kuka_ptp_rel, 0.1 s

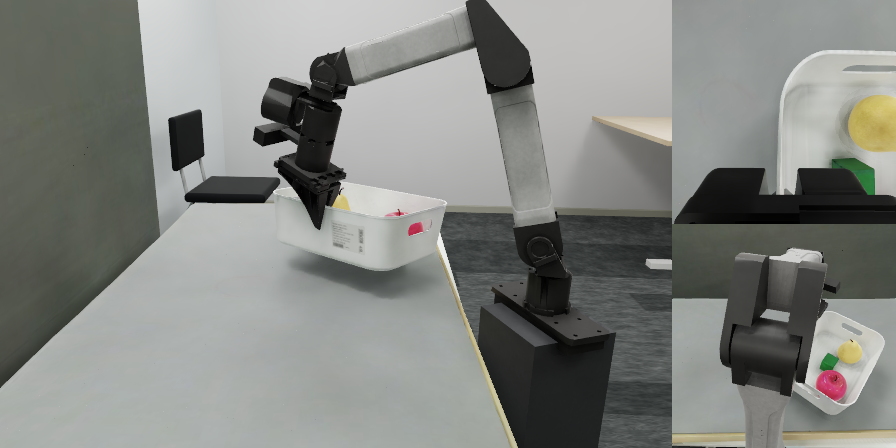R joints -35 105 87 -55 11 21, 228 293 114, 32 12 -94, 52 -85 6, 2. Camera -662 550 393, 91 -29 -29, -31 -95 0

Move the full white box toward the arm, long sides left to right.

PTP_REL {A1 2.28, A2 1.31, A3 1.94, A4 -2.72, A5 1.11, A6 6.64}
GRIP(0.0)
